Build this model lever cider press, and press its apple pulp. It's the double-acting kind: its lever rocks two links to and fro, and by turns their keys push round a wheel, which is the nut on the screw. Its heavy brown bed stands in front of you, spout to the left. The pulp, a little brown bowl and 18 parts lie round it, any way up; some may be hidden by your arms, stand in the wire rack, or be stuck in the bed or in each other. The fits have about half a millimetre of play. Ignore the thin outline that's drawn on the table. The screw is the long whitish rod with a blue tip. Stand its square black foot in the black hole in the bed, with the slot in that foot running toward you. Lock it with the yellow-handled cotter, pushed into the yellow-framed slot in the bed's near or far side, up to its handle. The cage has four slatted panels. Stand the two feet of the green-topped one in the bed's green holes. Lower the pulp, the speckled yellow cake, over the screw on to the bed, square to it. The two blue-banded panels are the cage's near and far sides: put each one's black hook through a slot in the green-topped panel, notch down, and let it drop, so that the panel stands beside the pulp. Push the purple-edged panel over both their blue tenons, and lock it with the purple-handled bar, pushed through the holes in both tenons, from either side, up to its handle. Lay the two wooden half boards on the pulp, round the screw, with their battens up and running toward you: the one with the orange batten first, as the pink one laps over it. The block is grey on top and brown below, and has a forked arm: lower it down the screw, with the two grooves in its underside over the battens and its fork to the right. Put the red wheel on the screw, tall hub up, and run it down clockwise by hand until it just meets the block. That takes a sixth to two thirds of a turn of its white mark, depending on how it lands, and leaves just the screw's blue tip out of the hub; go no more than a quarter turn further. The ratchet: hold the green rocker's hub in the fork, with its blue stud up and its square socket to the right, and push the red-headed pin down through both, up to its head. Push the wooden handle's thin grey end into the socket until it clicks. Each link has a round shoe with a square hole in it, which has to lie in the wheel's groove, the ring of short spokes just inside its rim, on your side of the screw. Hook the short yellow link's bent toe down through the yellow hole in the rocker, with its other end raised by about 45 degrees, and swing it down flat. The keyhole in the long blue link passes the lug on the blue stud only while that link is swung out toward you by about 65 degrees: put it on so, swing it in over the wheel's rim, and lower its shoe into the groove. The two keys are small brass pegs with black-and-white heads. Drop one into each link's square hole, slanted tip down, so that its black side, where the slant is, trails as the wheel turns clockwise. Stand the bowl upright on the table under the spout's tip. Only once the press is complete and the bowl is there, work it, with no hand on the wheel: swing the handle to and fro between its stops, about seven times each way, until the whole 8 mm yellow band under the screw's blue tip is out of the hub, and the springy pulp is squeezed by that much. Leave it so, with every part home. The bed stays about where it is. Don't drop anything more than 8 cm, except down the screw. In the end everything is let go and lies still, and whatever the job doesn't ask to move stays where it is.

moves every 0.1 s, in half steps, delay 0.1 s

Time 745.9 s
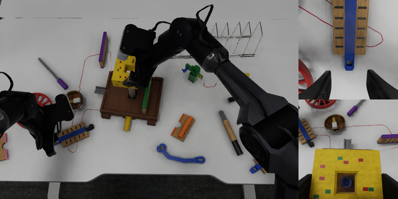C566 R482667346445583511516497599081 L422703312502600499547499412042

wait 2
R500508500
R498514502
R498516502502500500490
R498522502
R498524502
R498522502
